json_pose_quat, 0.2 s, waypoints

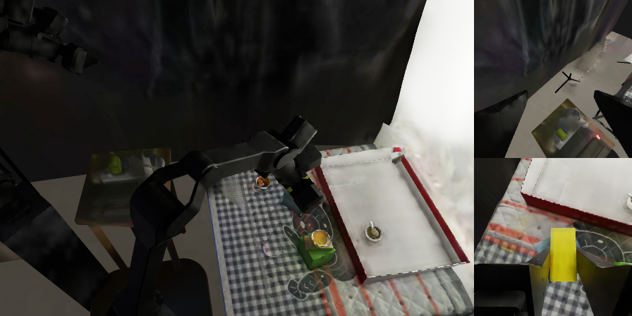R 478 -354 80, 46 -23 -86, -44 -90 0, 25. L 350 253 291, 77 2 -63, 2 -100 0, 86. Camera -3 -510 769, 51 38 -77, 60 -80 0
{"right": {"position": [0.478, -0.354, 0.080], "rotation": [0.061, 0.939, -0.218, 0.257], "gripper": 0.025}, "left": {"position": [0.350, 0.253, 0.291], "rotation": [0.005, -0.904, -0.008, -0.428], "gripper": 0.086}}

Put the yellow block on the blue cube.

{"right": {"position": [0.479, -0.354, 0.078], "rotation": [0.060, 0.939, -0.219, 0.257], "gripper": 0.057}, "left": {"position": [0.350, 0.253, 0.292], "rotation": [0.005, -0.904, -0.009, -0.428]}}
